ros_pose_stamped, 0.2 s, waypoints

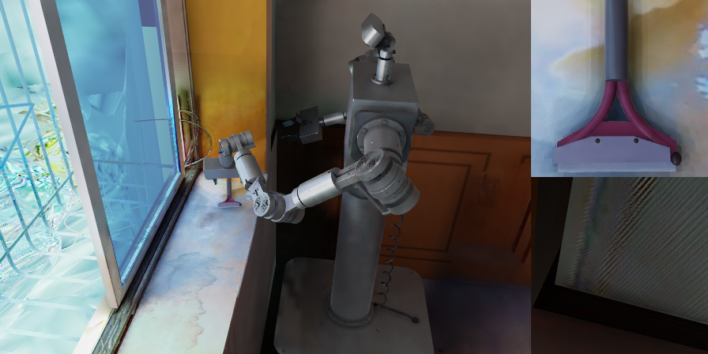R 315 -417 99, 93 -2 -36, 10 -95 30, 82. L 477 -19 114, 11 -57 -82, -98 -20 1, 82. Camera 152 1369 1094, 11 -82 -56, -99 -14 0
right_pose: {position: {x: 0.3148, y: -0.4173, z: 0.0990}, orientation: {x: 0.815, y: 0.125, z: 0.558, w: 0.096}}
right_gripper: {position: 0.0820}
left_pose: {position: {x: 0.4770, y: -0.0195, z: 0.1143}, orientation: {x: 0.740, y: -0.599, z: 0.232, w: 0.196}}
left_gripper: {position: 0.0819}

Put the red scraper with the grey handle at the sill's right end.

finished: true
